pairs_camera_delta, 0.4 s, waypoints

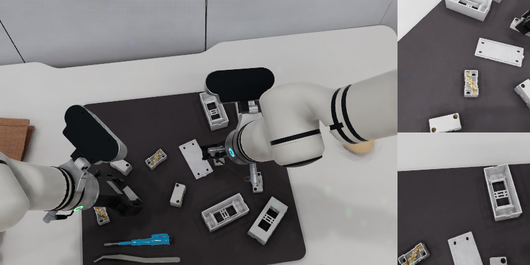R 37 37 809, -20 13 97, 97 -11 21, 20. L -126 108 777, 30 17 94, 69 64 -34, 48. Camera 789, 0 -46 -89

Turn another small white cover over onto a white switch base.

R: position x=-37 y=+55 z=-48 rotation rx=-8.8 ry=-24.9 rz=+10.8 grip=-20 | L: position x=-43 y=-5 z=-76 rotation rx=+8.7 ry=+20.3 rz=+1.0 grip=+1
